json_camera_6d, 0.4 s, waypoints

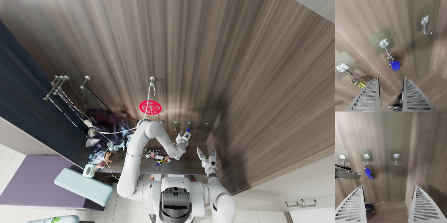R 310 306 1161, 3 -53 85, 100 4 -1, 119. L 154 205 1280, 23 -20 95, 82 57 -8, 58. Camera 1446, -1 -62 -79
{"right": {"position": [0.310, 0.306, 1.161], "rotation": [0.033, -0.845, -0.534, 0.999, 0.044, -0.008], "gripper": 0.119}, "left": {"position": [0.154, 0.205, 1.280], "rotation": [0.525, -0.799, -0.293, 0.819, 0.568, -0.081], "gripper": 0.058}}

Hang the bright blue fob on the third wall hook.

{"right": {"position": [0.310, 0.306, 1.161], "rotation": [0.033, -0.845, -0.534, 0.999, 0.044, -0.008], "gripper": 0.119}, "left": {"position": [0.148, 0.212, 1.267], "rotation": [0.527, -0.795, -0.300, 0.816, 0.572, -0.082], "gripper": 0.060}}
